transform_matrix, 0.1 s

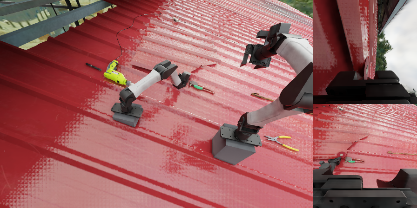R 334 -321 316, 74 3 -67, 2 -100 -2, 74. L 579 -1 -2, 96 9 -26, 28 -24 93, 14. Camera -421 19 717, 63 18 -75, 27 -96 0
right matrix: 0.675 0.018 0.738 0.334 -0.004 -1.000 0.027 -0.321 0.738 -0.021 -0.674 0.316; gripper: 0.074
left matrix: -0.020 0.275 0.961 0.579 0.966 -0.244 0.090 -0.001 0.259 0.930 -0.261 -0.002; gripper: 0.014

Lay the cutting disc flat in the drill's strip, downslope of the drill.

right matrix: 0.676 0.018 0.737 0.334 -0.003 -1.000 0.027 -0.321 0.737 -0.021 -0.676 0.316
left matrix: -0.020 0.275 0.961 0.578 0.966 -0.244 0.090 -0.003 0.259 0.930 -0.261 0.000; gripper: 0.000
